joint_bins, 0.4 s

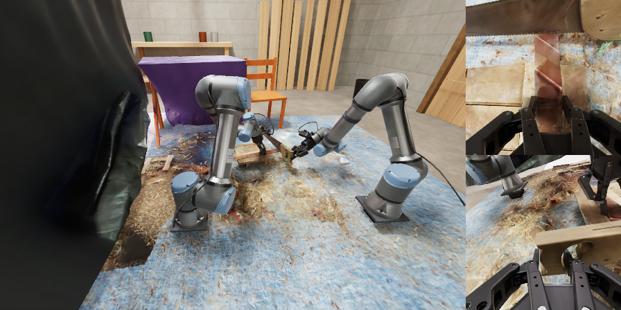R joints -59 -123 -126 -2 150 -51, 384 -126 123, -31 83 -47, 94 19 -28, 39. L joints -112 -120 -108 -26 71 52, 508 28 90, 12 -40 -91, -97 -22 -3, 42. Camera -596 306 780, 84 -5 -54, -6 -100 0

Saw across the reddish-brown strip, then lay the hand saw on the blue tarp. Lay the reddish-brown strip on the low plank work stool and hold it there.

130 141 123 136 122 128 1 128 128 128 128 128 128 5
